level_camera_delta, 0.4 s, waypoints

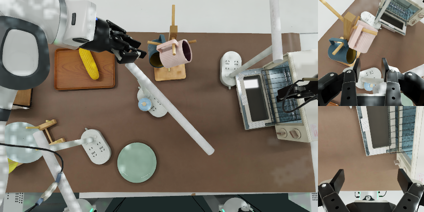R 433 560 81, 0 99 -15, 100 0 -1, 88. L -56 477 214, 68 73 6, 41 -32 -86, 40. Camera 864, 0 99 11, 100 0 0

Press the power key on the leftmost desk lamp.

L450470480498502500494
